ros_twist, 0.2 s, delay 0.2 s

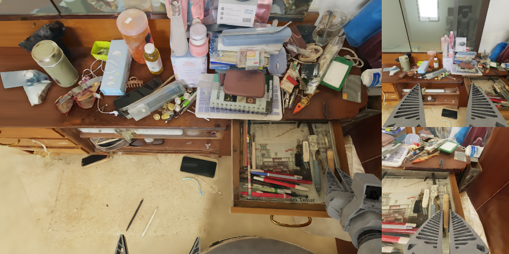R 527 -164 34, 69 -15 -71, -9 -99 12, 13. L 338 266 269, 93 2 -37, 2 -100 1, 119. Camera 370 192 717, 38 7 -92, 5 -100 -5

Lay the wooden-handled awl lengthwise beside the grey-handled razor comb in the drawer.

right_twist: {linear: {x: 0.001, y: -0.006, z: 0.007}, angular: {x: 0.00, y: 0.00, z: 0.00}}
right_gripper: {position: 0.000}
left_twist: {linear: {x: 0.000, y: 0.000, z: 0.000}, angular: {x: 0.00, y: 0.00, z: 0.00}}
left_gripper: {position: 0.119}
